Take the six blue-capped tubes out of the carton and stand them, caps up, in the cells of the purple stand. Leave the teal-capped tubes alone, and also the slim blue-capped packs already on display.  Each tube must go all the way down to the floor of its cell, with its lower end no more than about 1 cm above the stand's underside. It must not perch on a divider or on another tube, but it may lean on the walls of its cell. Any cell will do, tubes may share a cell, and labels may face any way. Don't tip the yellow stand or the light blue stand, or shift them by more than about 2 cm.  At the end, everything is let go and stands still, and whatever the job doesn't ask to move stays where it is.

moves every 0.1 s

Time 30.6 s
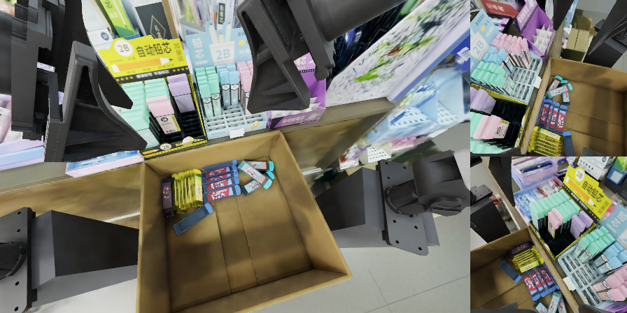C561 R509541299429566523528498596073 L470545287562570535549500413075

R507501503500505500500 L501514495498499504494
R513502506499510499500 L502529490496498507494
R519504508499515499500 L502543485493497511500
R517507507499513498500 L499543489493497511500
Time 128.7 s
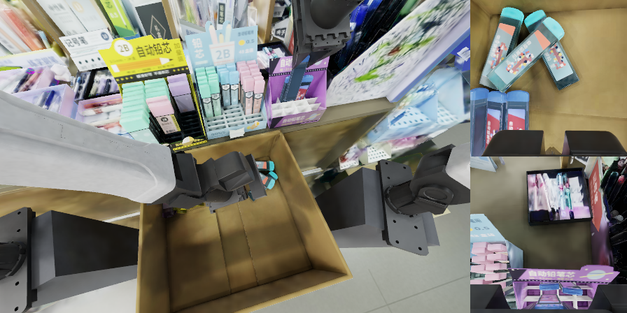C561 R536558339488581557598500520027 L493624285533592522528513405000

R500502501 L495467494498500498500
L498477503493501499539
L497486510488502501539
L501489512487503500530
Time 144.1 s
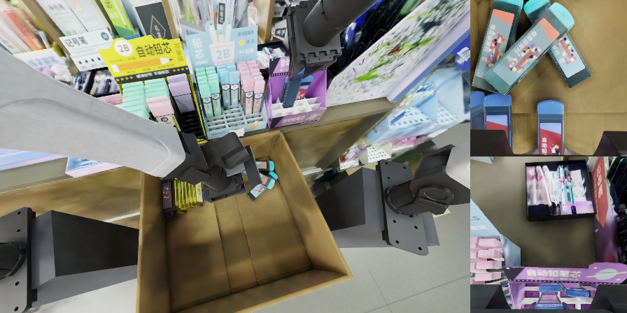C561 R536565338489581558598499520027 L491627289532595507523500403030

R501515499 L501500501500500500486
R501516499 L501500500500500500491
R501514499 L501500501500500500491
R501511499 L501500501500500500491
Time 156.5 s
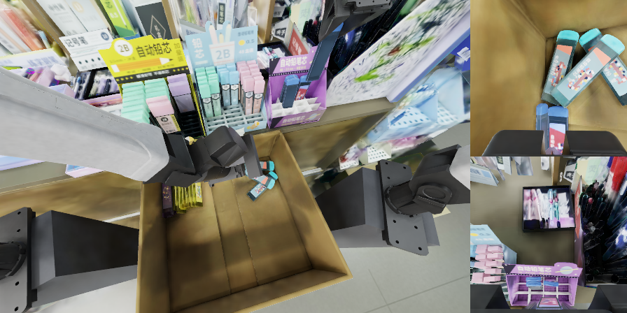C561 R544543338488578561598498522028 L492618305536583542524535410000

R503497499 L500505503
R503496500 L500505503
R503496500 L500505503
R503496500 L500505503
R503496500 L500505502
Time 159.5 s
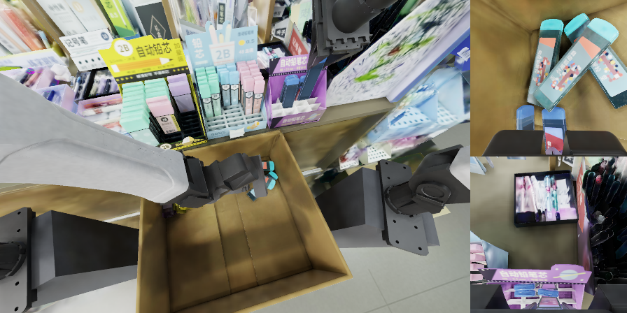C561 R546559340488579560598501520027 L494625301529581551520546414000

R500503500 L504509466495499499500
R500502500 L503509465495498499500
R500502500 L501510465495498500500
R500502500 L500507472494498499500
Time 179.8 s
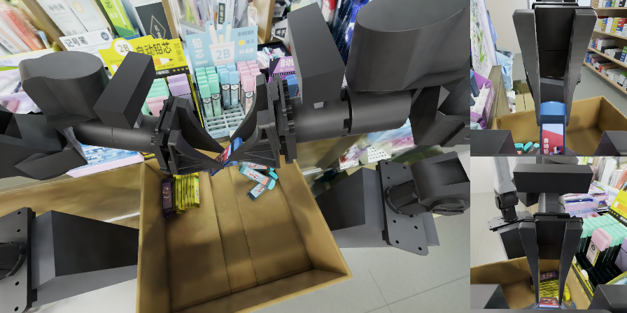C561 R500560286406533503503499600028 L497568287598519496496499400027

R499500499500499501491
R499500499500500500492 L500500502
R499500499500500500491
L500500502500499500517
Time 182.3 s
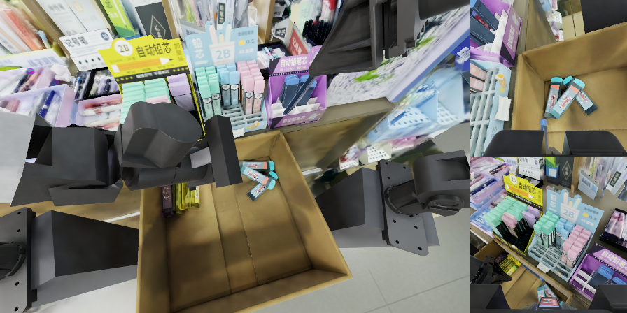C561 R529537306437561548565506576027 L494590294564566539520534408000

R518489532494525497490 L492547524511487523500
R516491530495523497490 L491548526511488521500
R513494524496519497490 L490542522509491518500
R515496526495520497490 L490541520507492517500
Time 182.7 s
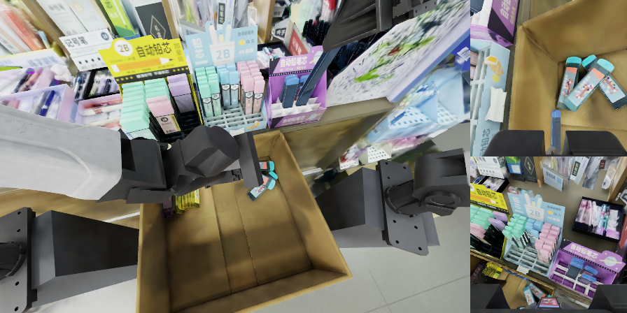C561 R536534315455568558582505557027 L494603303543572554524549416000

R517496530495522496490 L490540520506493517500
R519497534494524495490 L491537518505494515500
R519498534494524495490 L489533514504496514500
R512499524496517497490 L488525508502497510500
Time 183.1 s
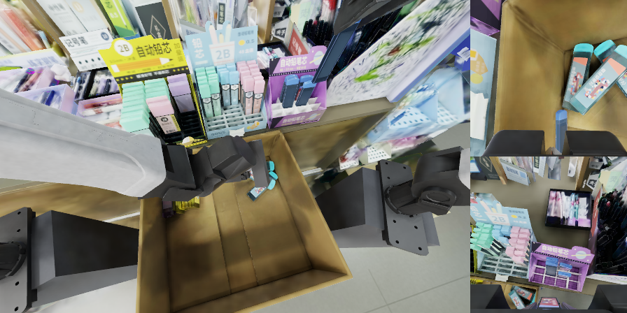C561 R543533325474575561593502537027 L494610307533573560522556420000

R510503521497516497490 L489521506501498508500
R510506519497515497490 L490519504500498507500
R509506518498514497490 L490520503500499507500
R506510514499510499490 L489520501499499507500
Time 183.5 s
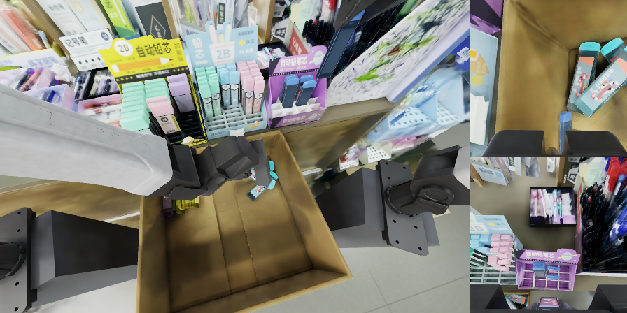C561 R545535330485577562597499525027 L494611309531572562523558422000

R503510509500506500490 L489520500499500507500
R503512507500504500490 L490519499498500506500
R504517504498503498490 L490519499498500506500
R505517502498503498490 L490519499498500506500
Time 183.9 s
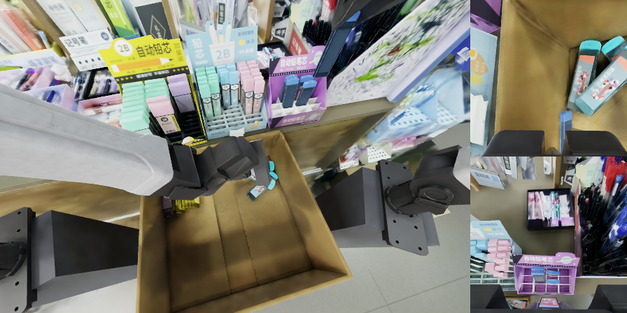C561 R545536332486577563598500522027 L494611309530572563523558422000

R504516502498502499490 L490519499498500506500
R505516502 L490519499498500506500
R505515501 L490519499498500506500
R505513500 L490519499498500506500
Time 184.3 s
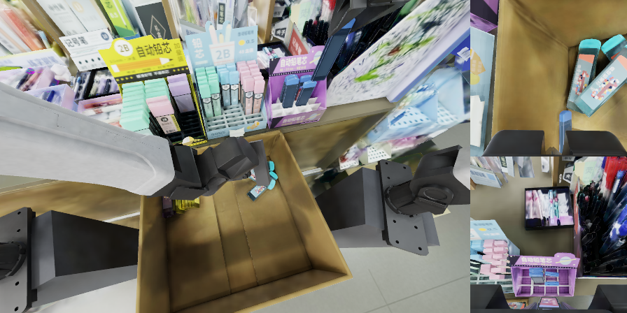C561 R545539333487577563598500521027 L494612309529572562522558422000

R504511500 L490516499498500505500
R504510499 L494509499499500503500
R503509498 L498503499
R503508498 L498502499
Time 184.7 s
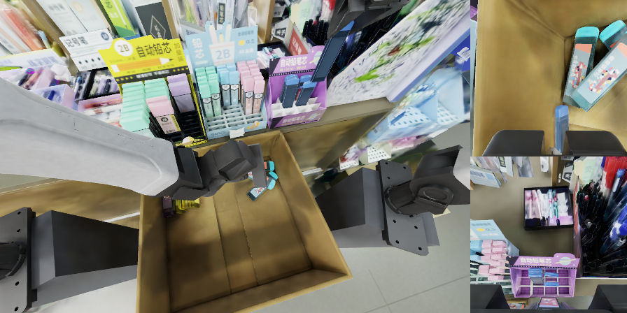C561 R546539333487577563598500521027 L492615309527574562520558421000

R503507498 L499502499
R503508498 L499502499
R503507498 L499502499
R503508498 L499502499
R503507498 L499502499
R503507498 L499502499
R503507498 L499502499
R503507498 L499502499
R503508498
R502506499
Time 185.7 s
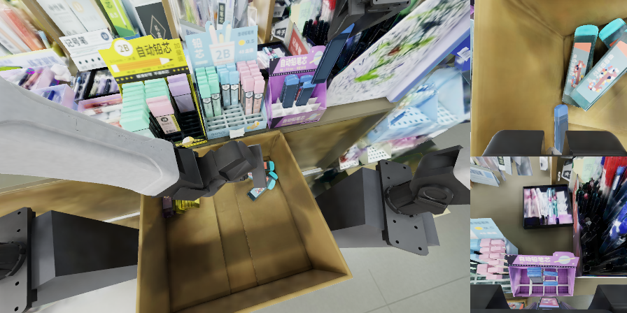C561 R546540333487577562598500520027 L492615309527574562520558421000

R501504499
R501503500
R501503500
R501503500
R501503499
R501503499
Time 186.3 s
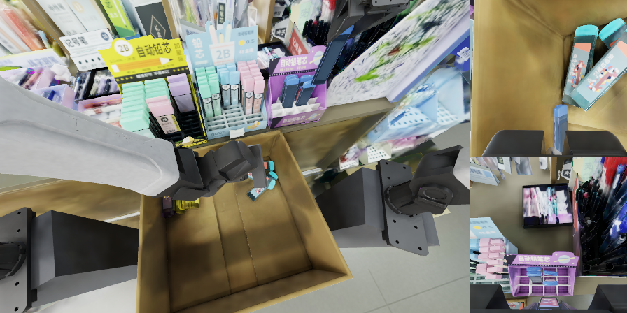C561 R546541333487577562598500520027 L492615309527574562520558421000

R500502499
hold
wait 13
R501512504499500499490 L498506501500499500500
R501524507 L497512502
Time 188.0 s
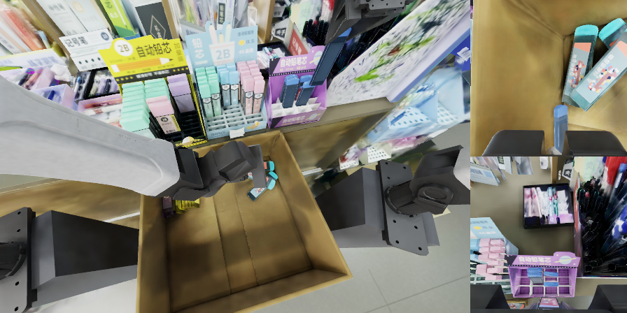C561 R546542333487577562598501520027 L492616309527574562520558421000

R503531506497500498490 L497516501
R504532504497500498490 L496516501
R502527503 L496510501
R501525501 L496506500
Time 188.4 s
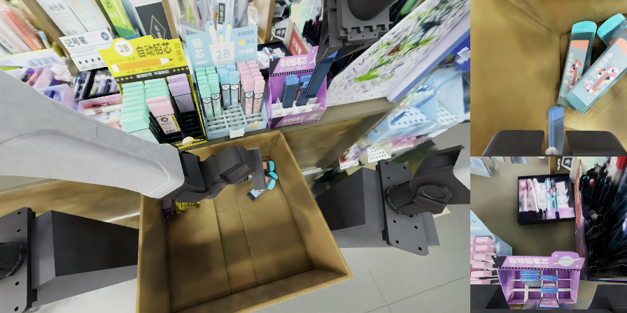C561 R546552335488578561598500520027 L492619309527574562520559422000

R502518499 L496506500
R502512499 L496506500
R501508500 L497506493496498500500
R501507501 L499506487494499500500
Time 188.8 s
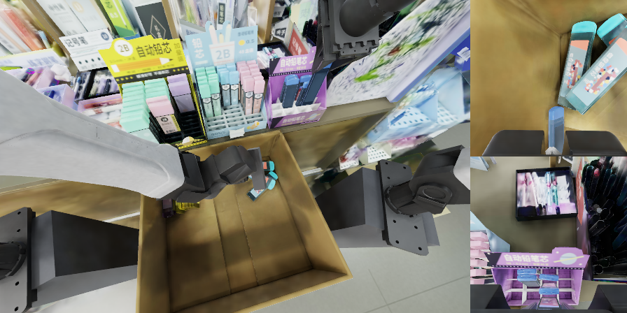C561 R546558335488579560598500520027 L492619310527574562520559422000

R501505500 L501506481492499499500
R502502500 L503506477489498498500
L506504473488498496500
L513500474489499493500
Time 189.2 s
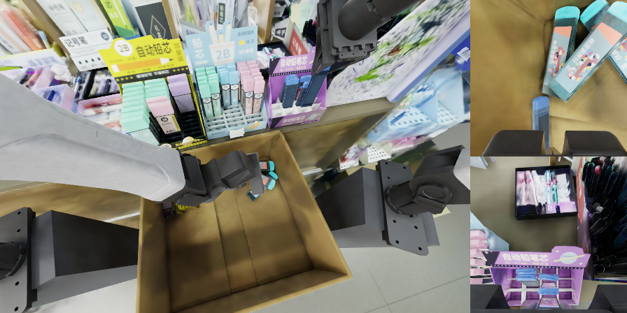C561 R547559335488579560598500520027 L490622304523580556519553417000

L515496481492499492500
L513493488495499493500
L510489500500499494500
L508486508503500495500
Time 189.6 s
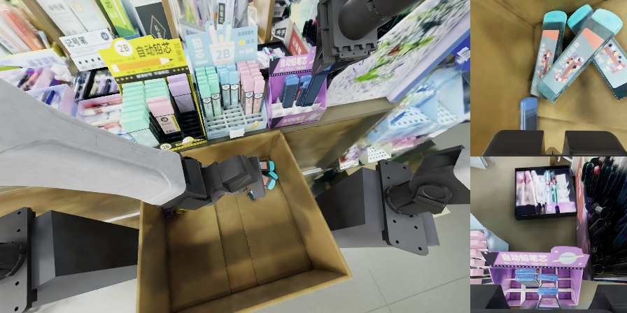C561 R547559335488579560598500520027 L491623301526581553521549415000

L507486508504500496500
L504487510505500497500
L502487512506500498500
L500488514507500499500
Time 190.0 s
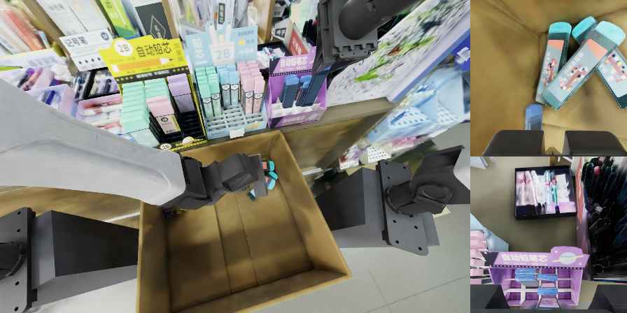C561 R547559335488579560598500520027 L493622303528578555521551417000

L498490512505500499500
L497491512505500500500
L497492511505500500500
L498492512506500500500
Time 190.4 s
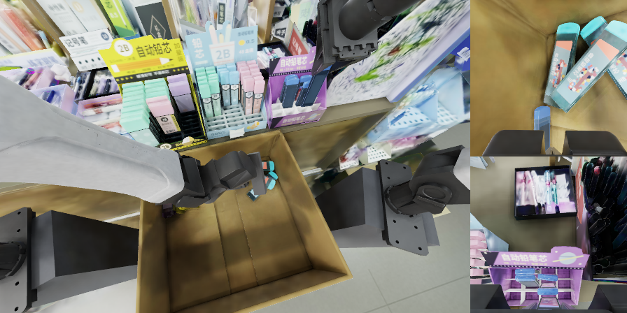C561 R547559335488579560598500520027 L493621305529576558520554419000

L497493513506500500500
L496494510504499500500
L495496507503499501500
L496497504
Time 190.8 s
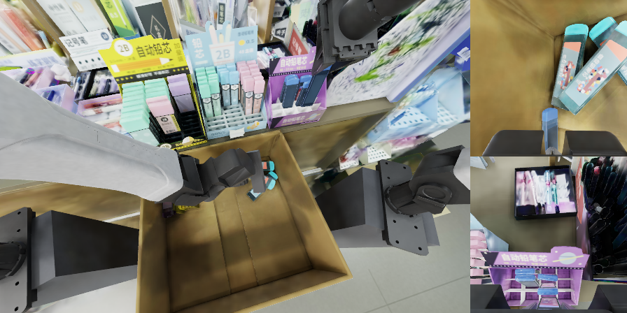C561 R547559335488579560598500520027 L493620308529574561520557421000

L497497503
L497497503
L498497503
L498497502
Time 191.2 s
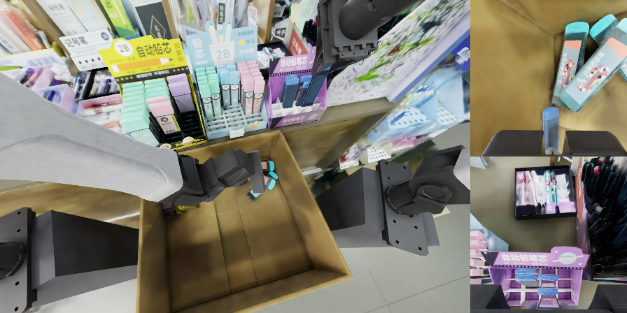C561 R547559335488579560598500520027 L492620308529574561520558421000

L499497502
L499497502
L499497502
L500497502
L499497502
L500497502
L500497502
L500497502
L500497502
L500497502
R500504500 L500491501500499501500
R500508499 L500485500500499502500
R500512499 L502479501500499501514
R501515497 L510471503501499497508
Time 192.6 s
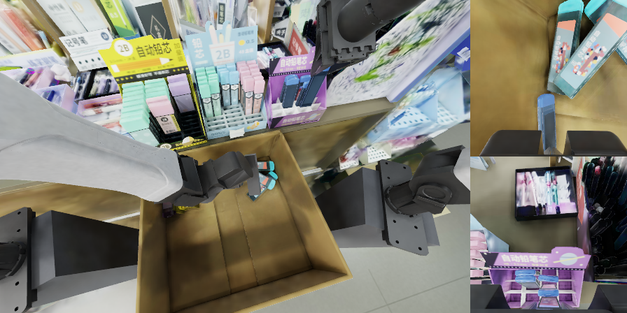C561 R547560335487578561598500520027 L488622306522578559515557419006

R501516497 L515470506502499494512
R501516498 L517468512504498492500
R501512498 L518475512504499491506
R501508498 L517479514504498492500
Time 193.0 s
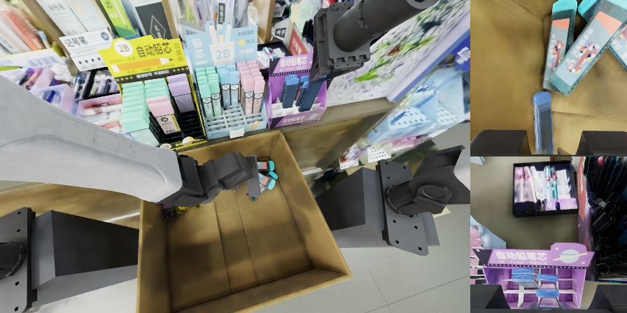C561 R547564335488579561598500520027 L488622306523578558515556419014

R500505498 L516483513504498493500
R500504498 L513487513504498494500
R500504498 L513487513504498494500
R500504498 L511490512504498495500
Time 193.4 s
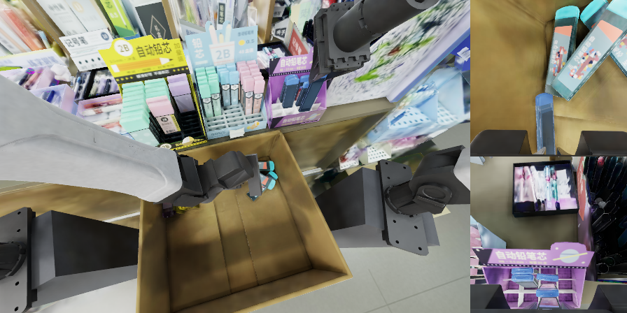C561 R547564335488579561598500520027 L489621306524577558516556419013

R500504498 L510494512504498496500
R500505498 L510496512504498496500
R500504499 L508499511503498496500
R500503499 L507501511503498497500
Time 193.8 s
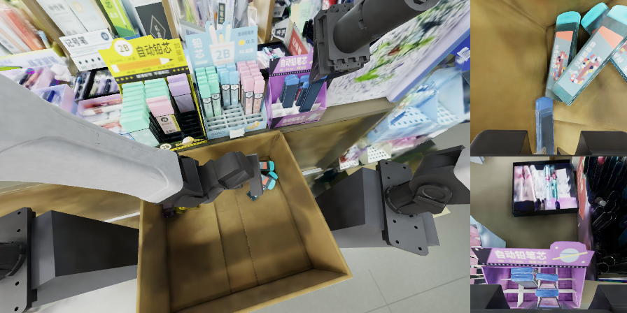C561 R547564335488579560598500520027 L491622306527576559517557419013

R499503499 L505501510503498498500
R500503499 L503500510502498499500
R499503499 L503499510502498499500
R500503499 L503498510502498499500
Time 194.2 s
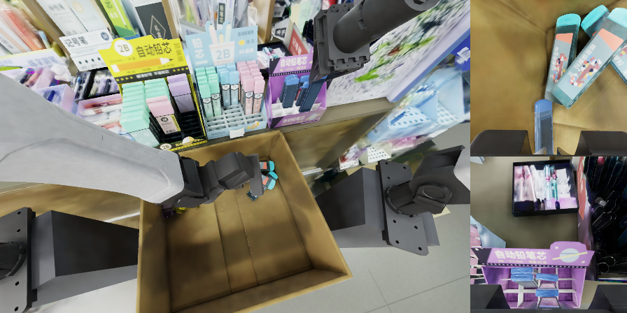C561 R547564335488579560598500520027 L491622307527576559518557420013

R500503499 L503498510502498499500
R499503499 L502498510502498499500
R500503499 L502498510502498499500
R500503499 L502498509502498500500
R499503499 L502498509502498500500
R500503499 L503498510502498499500
R500503499 L503498510502498499500
R499503499 L502498510502498499500
R499503499 L503498509502498499500
R500503499 L502498509502498500500
R500503499 L502498510502498499500
R499503499 L503498510502498499500
R499503499 L505493504502498499500
R500503499 L507487499502498499500
R500503499 L507477500502498499500
R499503499 L508467502503498498500
R499503499 L513456505503498495500
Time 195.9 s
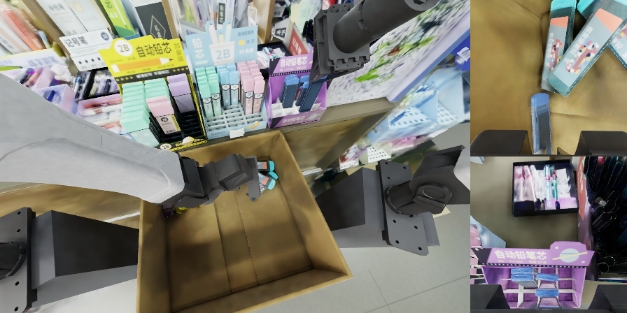C561 R547564335488579560598500520027 L488623306522578559514557419013

R499503499 L519446507504498492500
R500503499 L522447511504498490500
R500503499 L522453513504498490500
R500503499 L518474511503499491500
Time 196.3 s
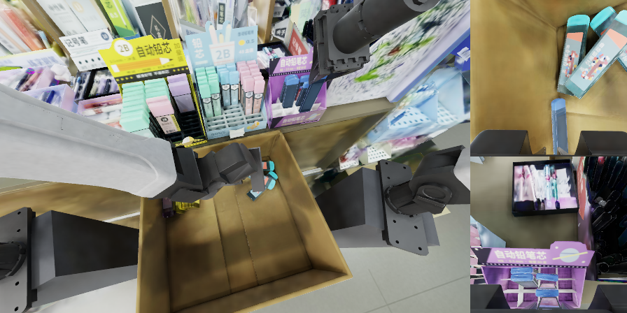C561 R547564335488579560598500520027 L489614307522577560515558420013

R500502499 L514490510502499493500
R500502499 L511493508502499494500
R500502499 L508500505501500497500
R499502499 L507505505
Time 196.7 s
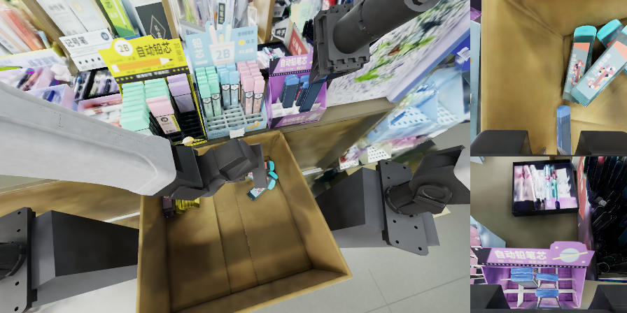C561 R547564335488579560598500520027 L492613308526575561519558421013

R500502499 L505509504
R500502499 L502510504
R500502499 L500510503
R499502499 L501509503
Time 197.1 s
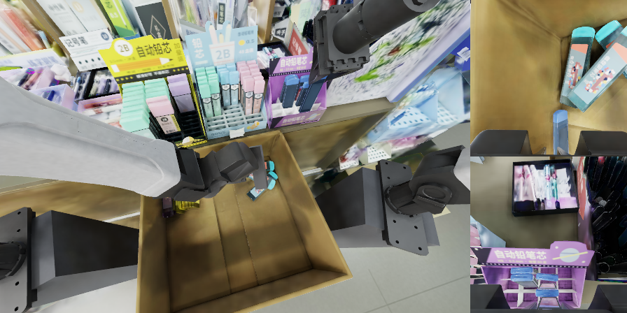C561 R547564335488579560598500520027 L493616309527574561519558421013

R500502499 L500509503
L500508502
L500507502
L500506502
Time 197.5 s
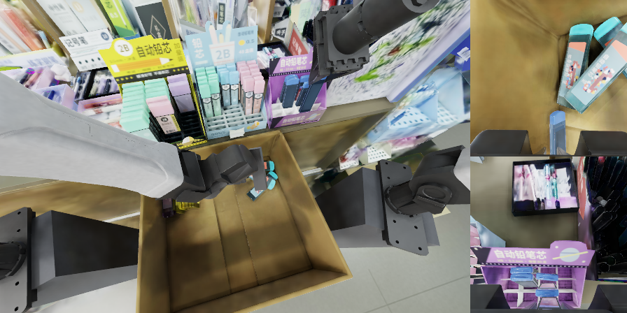C561 R547564335488579560598500520027 L493618309527574561519558421013

L500504502
L500503502
L500502502
L500502502
L500502502
L500502502
L500502502
L500502502
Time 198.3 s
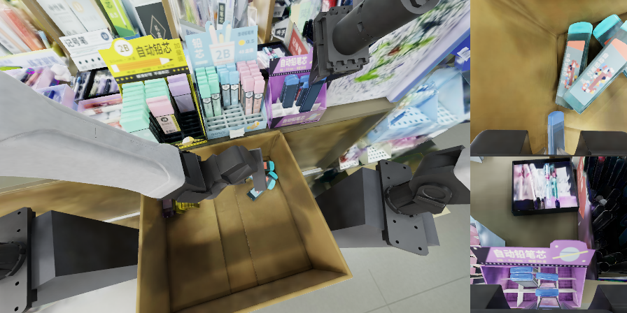C561 R547565335488579560598500520027 L492619309527575561519558421013

L501500502
L501498502
L502498502
L502498502
L502498502
L502498502
L502498502
L502500502
L502503502
L502505502
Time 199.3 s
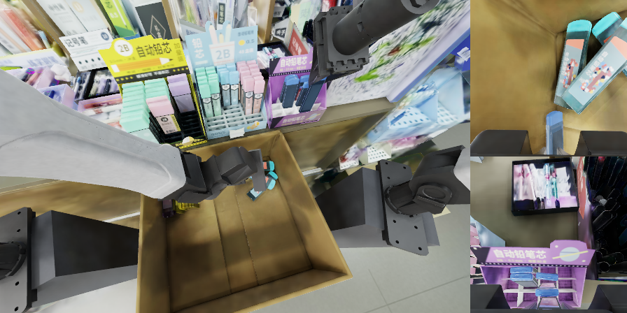C561 R547565335488579560598500520027 L492620309526575561519558421013

L501505502
L502504501
L501506501
L501506502
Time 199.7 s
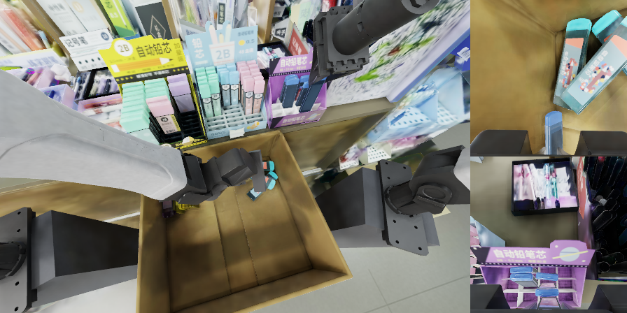C561 R547565335488579560598500520027 L492620309526574562519559421013

L501505501
L503505498
L504505495
L506505490
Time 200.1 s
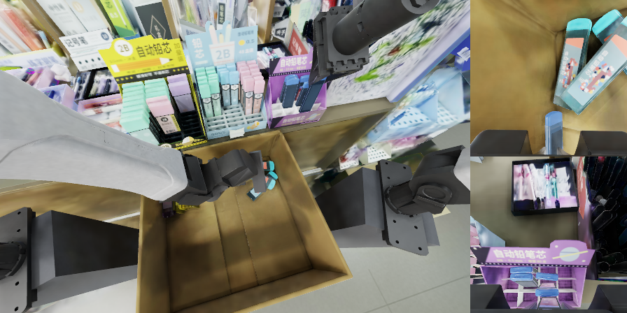C561 R547565335488579560598500520027 L492621309526574563519560422013

L508505486499500498500
L510504482499501497500
L511504478498501497500
L513504474498502497500
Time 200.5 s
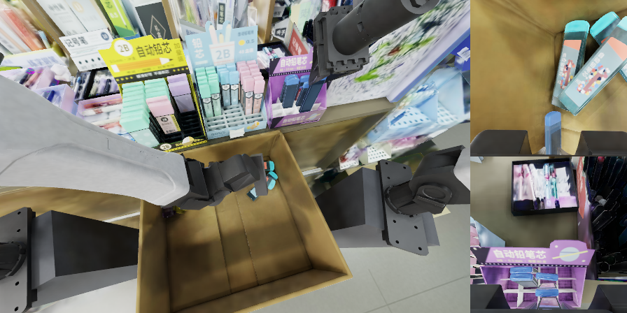C561 R547565335488579560598500519027 L493620307525572564519562424013

L513504473497502496500
L510504479497501497500
L506503486497500497500
L501501495493500497486
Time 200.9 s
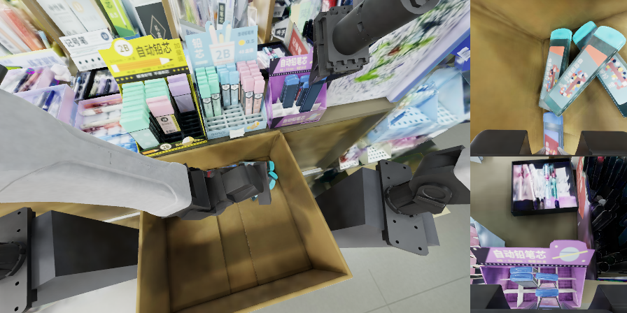C561 R547565335488579560598500519027 L495621303527572564519561423007

L498500500489500496486
L499500498490501496500
L499497500489501495500
L500495498488502494500
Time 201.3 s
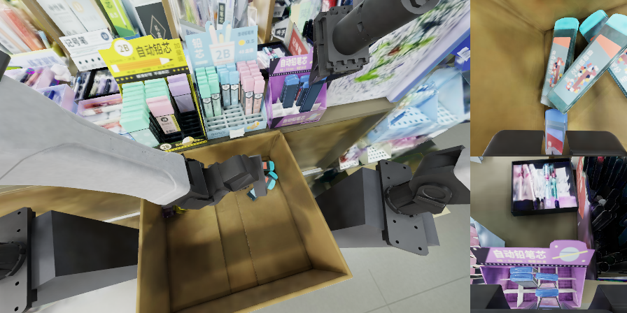C561 R547565335488579560598500519027 L493623306526576559520556420000

L501493496488502494500
L503490495491502494500
L503489495491502495500
L502489495490503495500
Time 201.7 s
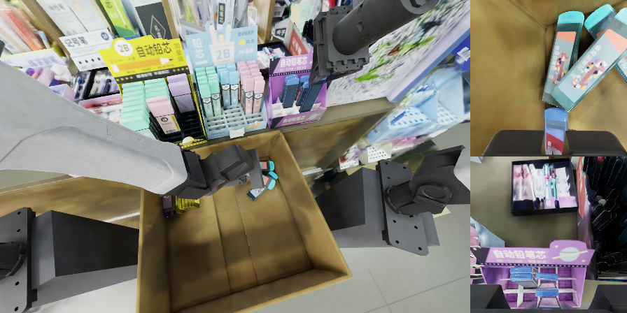C561 R547565335488579560598500519027 L491625307527580553521549415000

L501488497489503494500
L502488498490502494500
L503488495492503495500
L505488493495503496500
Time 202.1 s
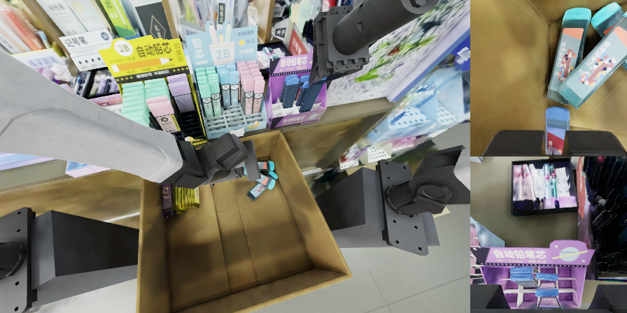C561 R547565335488579560598500519027 L490625309529583547523542412000

L505488493496503496500
L505488493497503497500
L505488493497502497500
L505487493497502497500
L505487493497502497500
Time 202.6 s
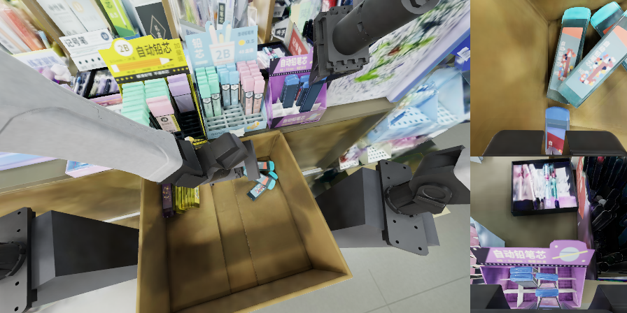C561 R547565335488579560598500519027 L490625308529584547522541412000

L505488494498502496500
L506488494498502496500
L505488494497502496500
L506488493497502496500
L506488493497502496500
L506487494498502496500
L506487494498502496500
L505488494498502496500
L503492496500503498500
L500497498503503500500
L500500497502503500500
L497503496
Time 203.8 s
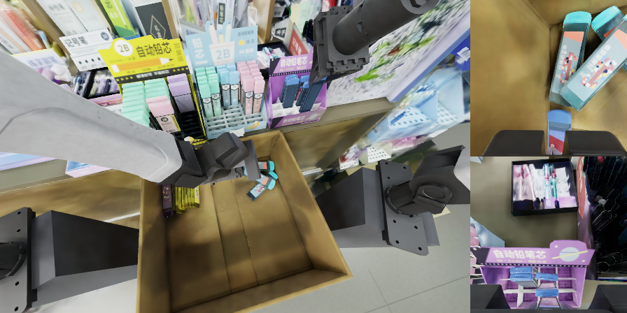C561 R547565335488579560598500519027 L491624309531582548522543412000

L497506495
L497508495
L496508494
L495506494
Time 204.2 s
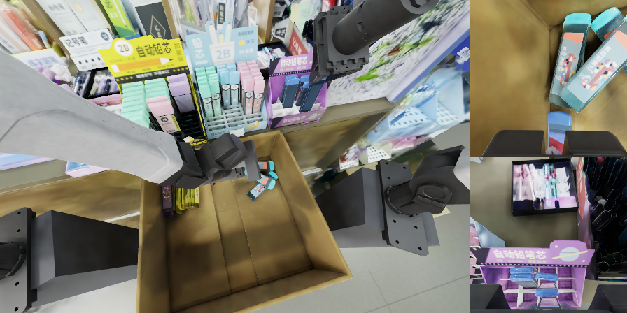C561 R547565335488579560598500519027 L491625309531582548522544413000

L495506494
L495506493
L496507489
L498507484
L499507478
L500508472
L502508467498501502500
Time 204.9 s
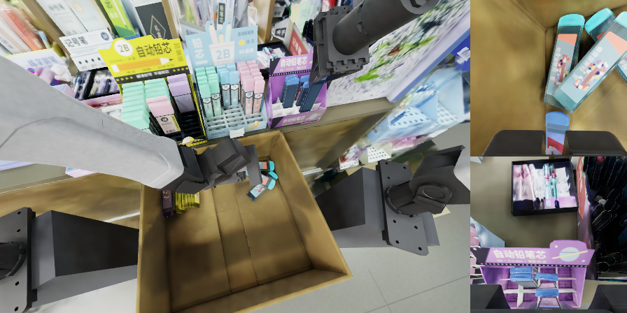C561 R547565335488579560598500519027 L492624307531581550520546413000

L502508465497500501500
L500508466496499501500
L499508466496499501500
L499508466496499501500
